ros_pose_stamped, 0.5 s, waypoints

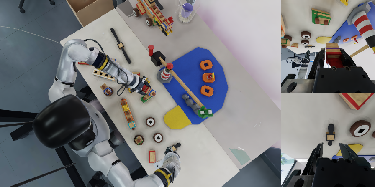R 214 -342 63, 27 -2 -96, 8 100 0, 43. L 299 -28 144, 34 -57 -75, 93 30 19, 31. Camera 177 -135 900, 11 15 -98, 78 -63 0
right_pose: {position: {x: 0.2136, y: -0.3419, z: 0.0630}, orientation: {x: 0.040, y: 0.990, z: -0.005, w: 0.135}}
right_gripper: {position: 0.0426}
left_pose: {position: {x: 0.2995, y: -0.0279, z: 0.1443}, orientation: {x: 0.576, y: 0.736, z: -0.131, w: 0.331}}
left_gripper: {position: 0.0312}

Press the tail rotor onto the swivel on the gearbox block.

right_pose: {position: {x: 0.2293, y: -0.3416, z: 0.0147}, orientation: {x: 0.039, y: 0.990, z: -0.003, w: 0.134}}
right_gripper: {position: 0.0436}
left_pose: {position: {x: 0.2995, y: -0.0279, z: 0.1442}, orientation: {x: 0.576, y: 0.736, z: -0.131, w: 0.330}}
left_gripper: {position: 0.0000}
